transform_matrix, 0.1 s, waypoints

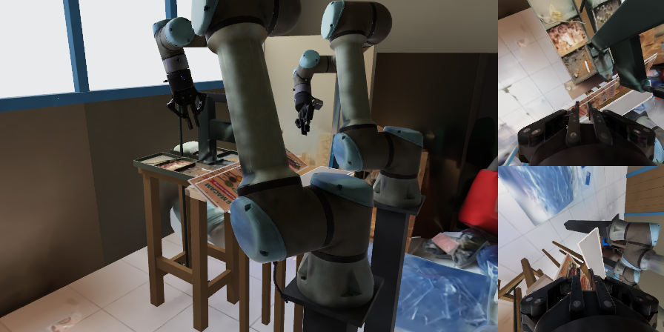R 413 -479 116, -37 60 -71, -64 38 66, 21. L 593 8 200, -24 -11 -97, -51 -83 22, 20. Camera -206 924 421, 52 -81 -29, -84 -54 0
right matrix: -0.670 -0.642 -0.374 0.413 -0.703 0.384 0.599 -0.479 -0.241 0.664 -0.708 0.116; gripper: 0.021
left matrix: 0.825 -0.513 -0.236 0.593 -0.548 -0.828 -0.115 0.008 -0.136 0.224 -0.965 0.200; gripper: 0.020

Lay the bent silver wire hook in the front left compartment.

right matrix: -0.309 -0.899 -0.312 0.505 -0.932 0.221 0.288 -0.419 -0.190 0.380 -0.906 0.133; gripper: 0.020
left matrix: 0.980 -0.197 -0.031 0.625 -0.199 -0.960 -0.199 -0.054 0.010 0.201 -0.980 0.121
